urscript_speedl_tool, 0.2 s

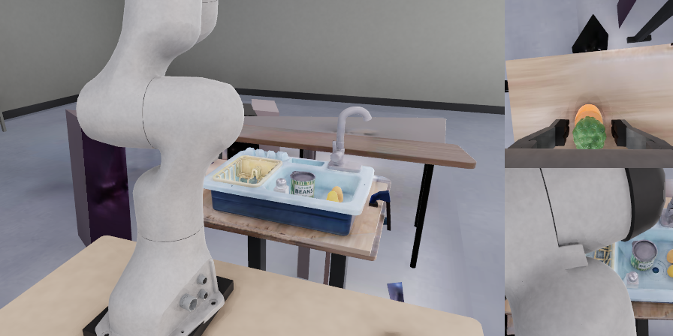R -163 431 982, 0 100 -1, 47 1 88, 49. Camera 467, 0 37 93, 100 1 0

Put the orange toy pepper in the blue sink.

speedl(in_tool([0.000, 0.000, 0.000, 0.00, 0.00, 0.00]), a=5)
rq_move(90)
